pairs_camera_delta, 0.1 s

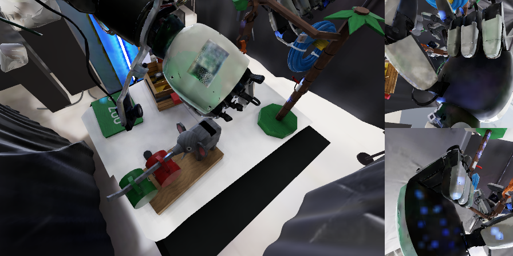R 51 -79 325, 43 -9 90, -70 -66 27, 87, tips 9 127 78, 13 13 84, 15 73 13, 34 72 4, 50 73 -9. L 215 -184 354, -10 95 28, -23 25 -94, 31, tips 35 -104 67, 35 -45 70, 19 -73 9, 32 -72 -5, 47 -70 -19. Camera 402, 2 -52 -85

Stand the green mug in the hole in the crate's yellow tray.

R: position x=-2 y=+1 z=-2 rotation rx=-0.3 ry=+0.1 rz=-0.1 grip=+1 thumb thumb_x=+0 thumb_y=-1 thumb_z=+0 index index_x=+0 index_y=+1 index_z=+0 | L: position x=-2 y=-1 z=+0 rotation rx=+0.1 ry=+0.0 rz=+0.2 grip=+6 thumb thumb_x=+0 thumb_y=+0 thumb_z=+0
